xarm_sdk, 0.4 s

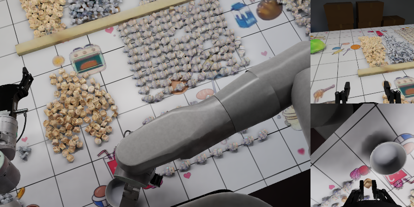R 229 -8 65, 0 0 -100, 64 77 0, 17. L 563 210 155, 95 -18 -27, -18 -98 1, 70. Camera 110 7 877, 34 -13 -93, -36 -93 0
right.set_servo_cartesian([229.1, -8.5, 65.0, 180.0, 0.1, 140.4])
right.set_gripper_position(201)
left.set_servo_cartesian([562.8, 210.0, 155.2, 177.1, -74.3, -7.5])
left.set_gripper_position(850)

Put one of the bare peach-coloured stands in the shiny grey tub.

right.set_servo_cartesian([220.2, 43.3, 58.6, 180.1, 0.1, 140.3])
right.set_gripper_position(0)
